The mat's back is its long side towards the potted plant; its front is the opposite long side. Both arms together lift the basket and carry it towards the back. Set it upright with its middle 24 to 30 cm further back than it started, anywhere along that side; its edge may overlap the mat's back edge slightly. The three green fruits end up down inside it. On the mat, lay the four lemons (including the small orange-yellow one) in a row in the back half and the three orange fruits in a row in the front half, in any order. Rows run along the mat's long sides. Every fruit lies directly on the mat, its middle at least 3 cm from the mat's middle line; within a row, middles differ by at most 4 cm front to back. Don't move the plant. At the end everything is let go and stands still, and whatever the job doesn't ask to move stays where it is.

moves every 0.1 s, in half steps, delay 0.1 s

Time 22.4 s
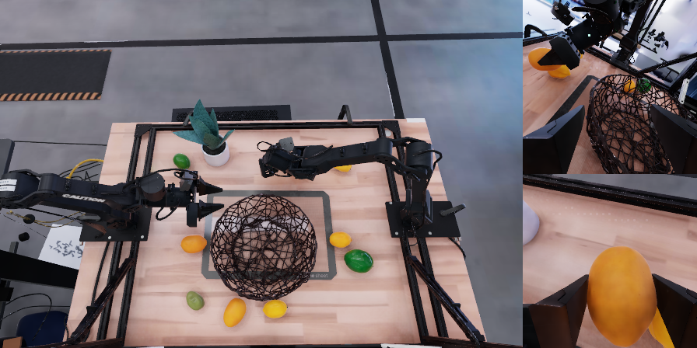C565 R515736370472578556593508536053 L472714327597525507519454413064

R585486431482440491490 L584530538448478535500
R585488431484438495490 L582532539449476537500
R584492429485438500490 L579530538449474537500
R584496429487438504490 L575530539449470537500
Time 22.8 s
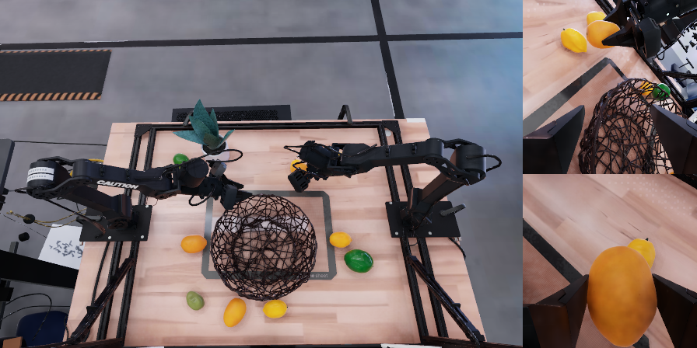C565 R532733357458585530571511569053 L489720335585551509545435439064

R581500424490438507490 L574528539450468535500
R576500421494438513490 L573528544452466534500
R559502414497436516490 L571528551454464534500
R542502409497434518490 L570528553456462533500
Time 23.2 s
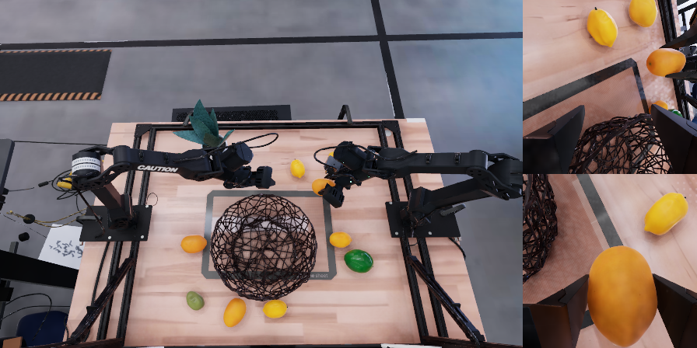C565 R546733343446584506541520589053 L502726343570571507569434471064

R518506406498434520490 L561530565460458532500
R502510407498434520490 L555528575462456531500
R487514408498434521490 L544526578469458527500
R481518409497434522490 L538524578473462521500
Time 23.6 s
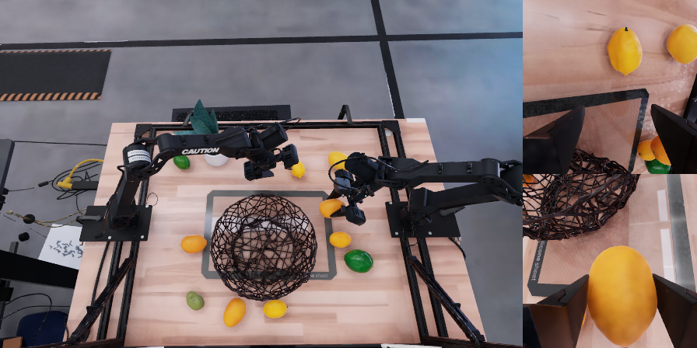C565 R550735323440575473488525596053 L515733357549587502586451516064

R477528409497436524490 L527518557481474514500
R475534407497438524490 L518512536490486509500
R476542417498448520490 L509506514497494503500
R474548433496458514490 L505502503
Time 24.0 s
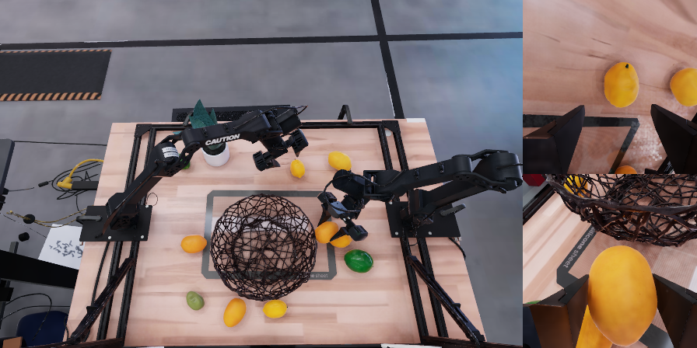C565 R545740305447565446445522581053 L520736368540592500586462534064

R480544456498474507490
R483534474499488504490
R489520487
R494512494500498500490
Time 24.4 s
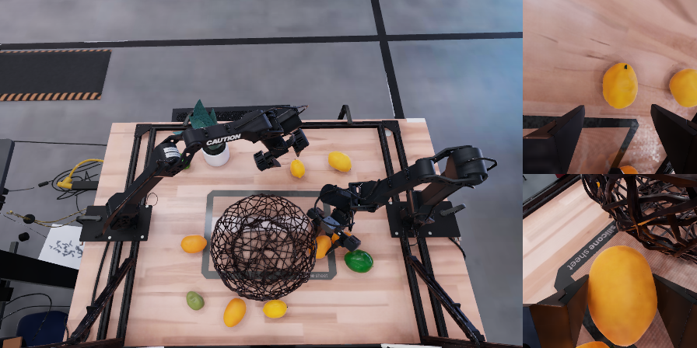C565 R542748296453562437432520570053 L521736368540592500586462534064

R497506497
hold
hold
hold
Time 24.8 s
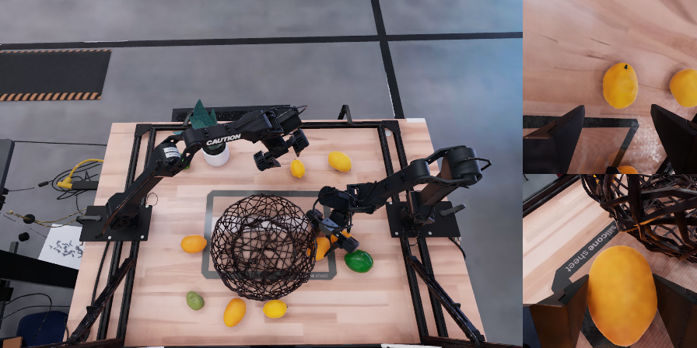C565 R541749296454562436431521570053 L521736368540592500586462534064

R501500502500500500518 L508512498505500503500
R501498502500500500518 L517524493510500505500
R504494507500502500516 L528548495517498507500
R509488514500504500500 L534566502521498508500
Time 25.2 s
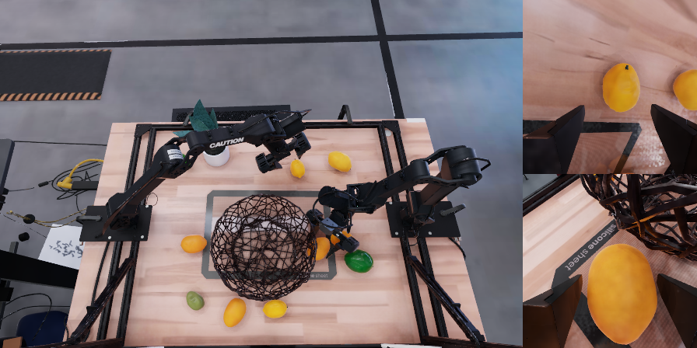C565 R542750296454562436431521570067 L522739367539592503587463533064

R522472531500510500500 L529562505514498504500
R533458544502512499500 L521548506
R536448545502502499500 L513526506
R534442540500488500500 L507512502
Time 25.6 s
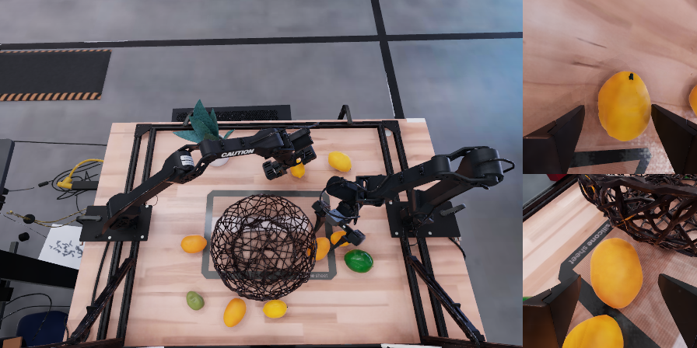C565 R546743302451563440436520574069 L527751368536593512588463530064

R522452524498488501500 L502506499500500500460
R513466513499494503500 L500502500500500500460
R504484505 L500502500501500502460
R501492502 L501502497501500502460
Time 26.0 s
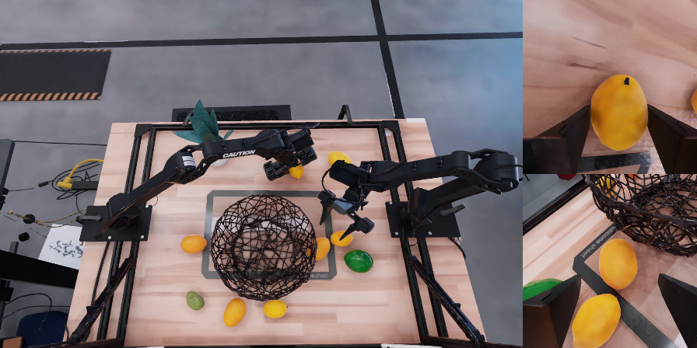C565 R550735307454562437432521570069 L528752368536593512588462530051

L500502500500500500460
hold
hold
hold
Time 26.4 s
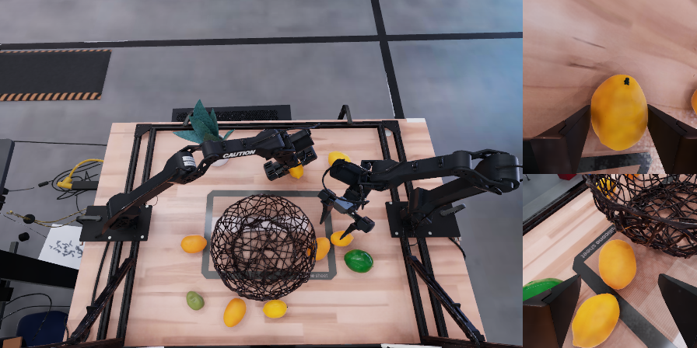C565 R550735307454562437431520570069 L528752368536593512588462530051

hold
R502498514501506496510 L496484499
R507500527500512494510 L491470499
R513500559503530482506 L469454489500498500490
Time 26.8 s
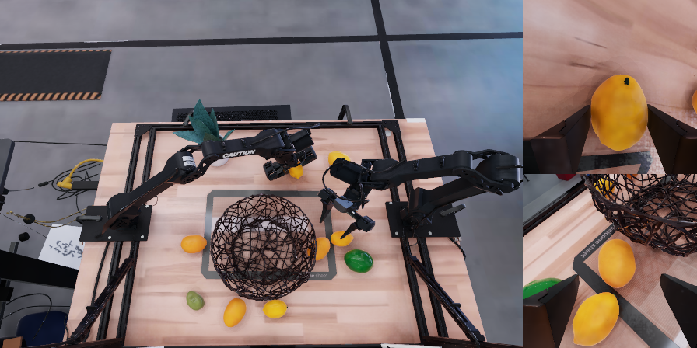C565 R550735309453563438433521571076 L527751368535593512588463530051

R518500582503544472500 L450448482500494500490
R522500600504552461500 L411468465500488500490
R523498604504554455500 L381486456498482501490
R523498606503554451500 L365500451498478501490
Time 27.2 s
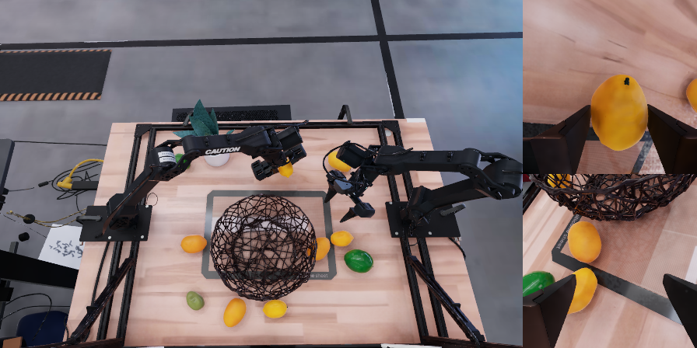C565 R554734325451574454463530588079 L514742363534593514586463535051

R527500603502552447500 L367498452500476500490
R527500605501548445500 L369498452500474500490
R526498607501544445500 L368502450500474500490
R527498611501542445500 L374502440499480498490
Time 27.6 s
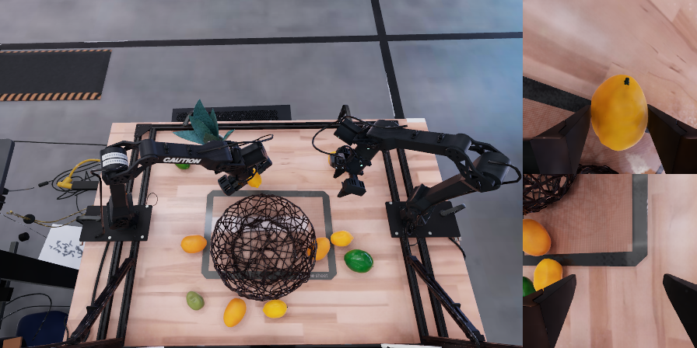C565 R559734346469590470507534594079 L487741353531593519579464549051

R528496615499542446500 L377502430499486498490
R528496613499538452500 L394502412499500498490
R528494608499534458500 L406504398502512499490
R521498579500524473500 L438520406500518500490
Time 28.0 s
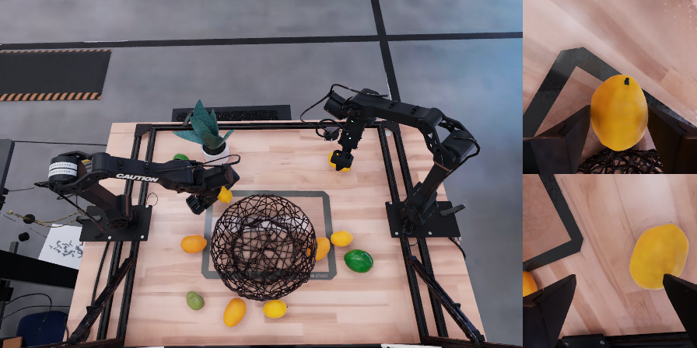C565 R564733369495597475543524587079 L464741338530593521576463553051

R513498553500514485500 L461534424500520500490
R505500522498506494500 L488540464499510498490
R502498508 L503540491
R502500499 L508530506
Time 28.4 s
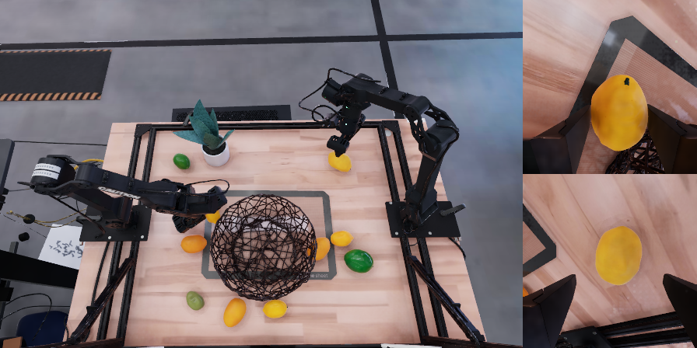C565 R566733378502597475553520582079 L457747326533593519581462545051

L505518503500498500490
L501508502
hold
hold
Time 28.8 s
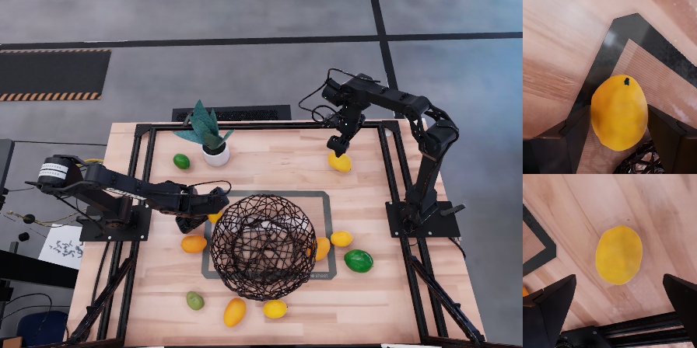C565 R566733378503597475553520582079 L458750326533593519580462546051

hold
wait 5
R500514500500508500500 L502498499500500500514
R504528499500514500500 L500498500500500500514
R503558491500522500500 L497488499500500500512
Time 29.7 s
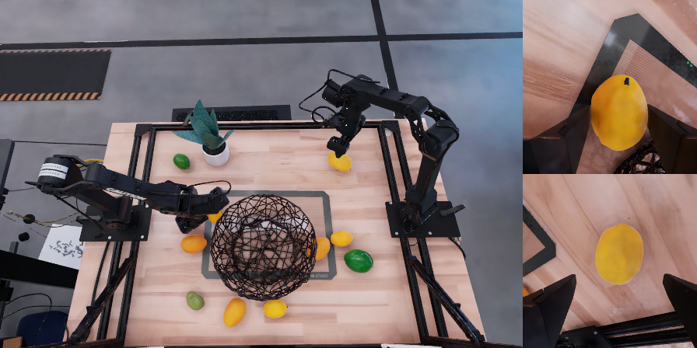C565 R567735378503597474555520581079 L458750326533593519580462546056

R500578485500526500500 L494480496
R499570484498518501500 L484456490500504500500
R500552487500504500500 L477436486
R499530492 L474426485
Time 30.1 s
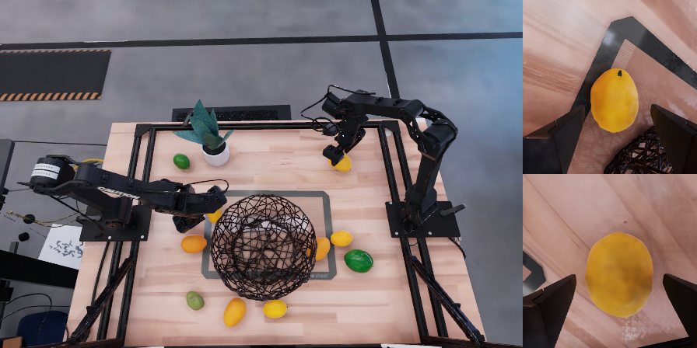C565 R567748375499597475566519573079 L456744325533592518580462545063

R499518496 L477426486500498500500
R499508498500500500460 L487444492
R501506497498500501460 L492464496
R500502500498500501460 L497484499
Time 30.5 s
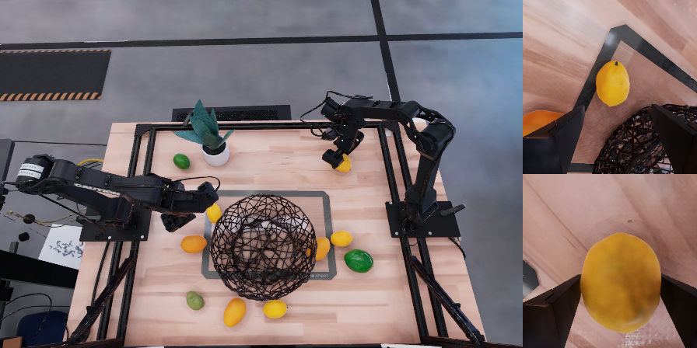C565 R567751374499597475565519574065 L453732323533593519580462546063

R500502500500500500460 L500494500
R500502500500500500460
R500500500500500500460
hold
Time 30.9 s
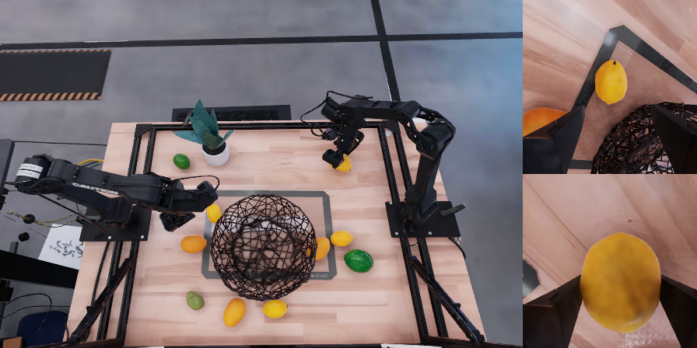C565 R567751374499597475565520574062 L452731323533593519580462546063

hold
R501488502 L502496493503506501486
R501474504 L503492484505514503486
R494456496502508499490 L509484470511534507491
R491444484502514499490 L512482460514548512500
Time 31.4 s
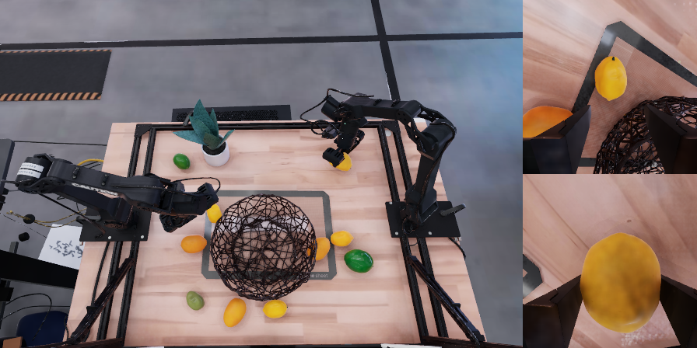C565 R567748375499597475565520573062 L453729321533593518584462539050

R473458443506528498490 L514480453517562513500
R462478409510542497490 L514480451519566515500
R458490394508554498490 L514480453522568516500
R460492401507560502490 L513480454524568515500
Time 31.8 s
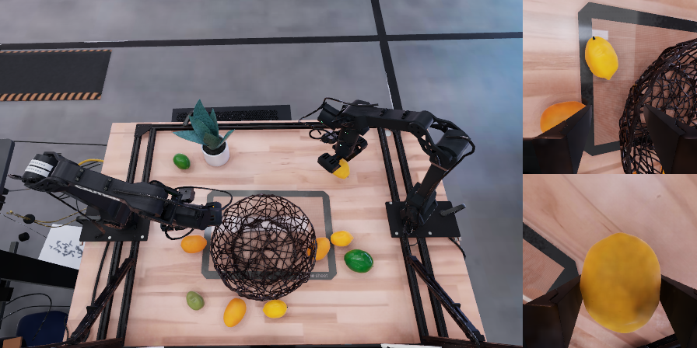C565 R562741362497598480580514558062 L456725312531594516595469496050

R461496403501562504490 L513484456524568515500
R458498402498562507490 L514486458522570516500
R456500396494558508490 L514490458522570516500
R454500391490552509490 L514490458521570514500
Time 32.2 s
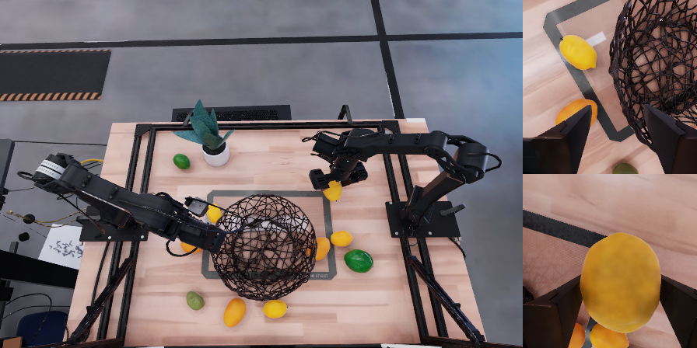C565 R554741342488598486597515520062 L459722303528595516584484448050

R464518415491532505490 L512492458522568516500
R473534443493516504490 L512492460522568516500
R484540476 L514492458522570516500
R491538490 L513494456521570514500
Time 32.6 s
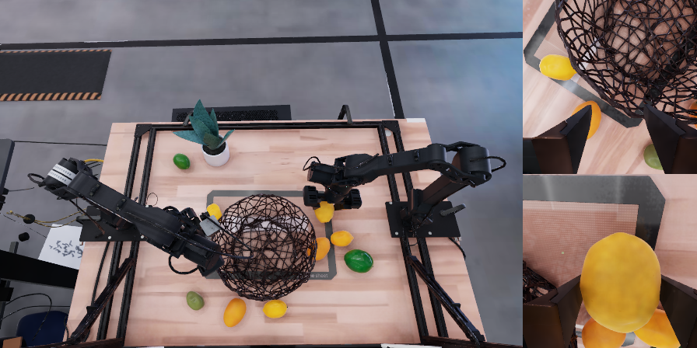C565 R548744328482597486598518501062 L461721296525595516556499417050

R497524499 L513494456521568514500
R499514496 L513494456522568516500
R497504499 L514494453522570516500
L514496453521570514500
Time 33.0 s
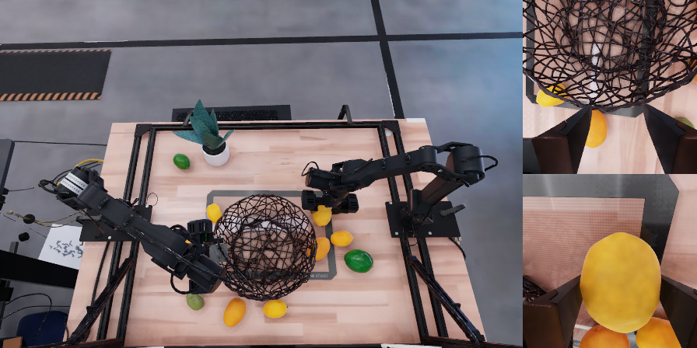C565 R547750327481597485598519500062 L465720286522596518503518402050

L515496449521570514500
L516496446520568517500
L518496446518562515500
L516498445517558513500
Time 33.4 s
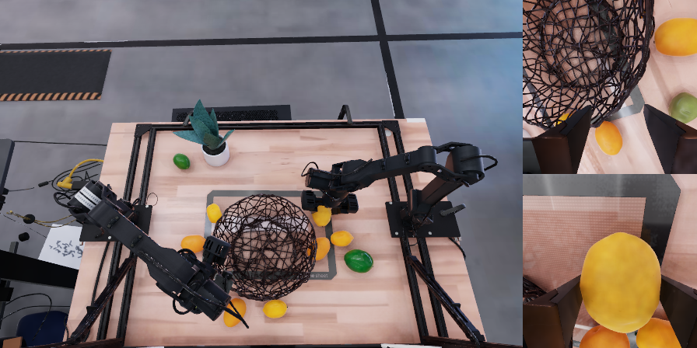C565 R547750326481597485598519500062 L468719275521596520455528415050

L513498456511542509500
L510496472508526506500
L506498487503510503500
L501500496
